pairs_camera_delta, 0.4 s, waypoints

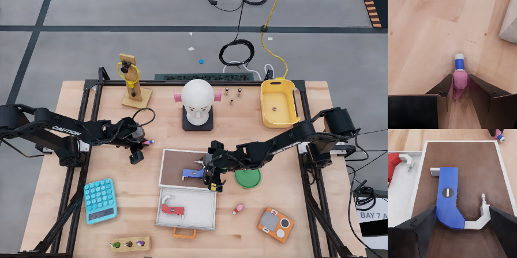R 31 150 997, -70 24 68, 8 -91 41, 64. L -199 58 1088, 56 17 81, 32 86 -39, 18. Camera 1031, -1 -40 -91

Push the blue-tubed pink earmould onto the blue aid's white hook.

R: position x=+0 y=+0 z=+0 rotation rx=+0.4 ry=-0.1 rz=-0.3 grip=-41 | L: position x=+18 y=-11 z=-42 rotation rx=+0.0 ry=-0.5 rz=-0.4 grip=-18
